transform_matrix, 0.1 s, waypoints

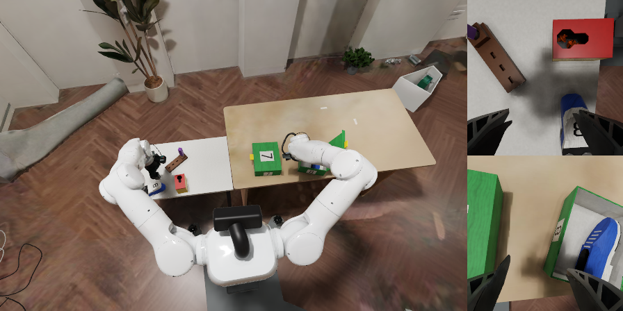R 478 -347 139, 31 -16 -94, 3 -98 18, 60. L 466 384 116, 4 -10 -99, -100 -8 -4, 69. Camera -127 11 1316, 48 -2 -88, -8 -100 -2
right matrix: 0.950 0.035 0.309 0.478 0.087 -0.984 -0.157 -0.347 0.298 0.176 -0.938 0.139; gripper: 0.060
left matrix: 0.076 -0.996 0.043 0.466 -0.992 -0.080 -0.101 0.384 0.104 -0.035 -0.994 0.116; gripper: 0.069

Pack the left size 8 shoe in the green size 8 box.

right matrix: 0.890 0.299 0.344 0.478 0.360 -0.924 -0.128 -0.325 0.279 0.238 -0.930 0.144; gripper: 0.059
left matrix: 0.159 -0.987 0.036 0.426 -0.976 -0.163 -0.143 0.416 0.146 -0.012 -0.989 0.113; gripper: 0.070
